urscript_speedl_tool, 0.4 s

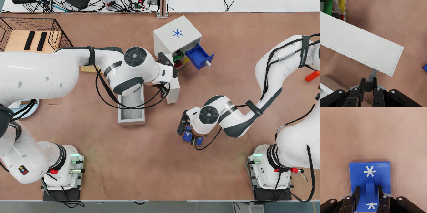R 181 1016 207, 1 100 0, 33 0 94, 36. L 5 838 410, 24 96 16, 57 -1 -82, 18. Camera 1044, 0 94 34, 100 0 0

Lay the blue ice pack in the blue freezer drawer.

speedl(in_tool([-0.001, -0.001, -0.001, 0.00, 0.00, 0.00]), a=5) # right
rq_move(162) # right
speedl(in_tool([0.001, -0.005, -0.002, 0.01, 0.01, 0.00]), a=5) # left
rq_move(255) # left
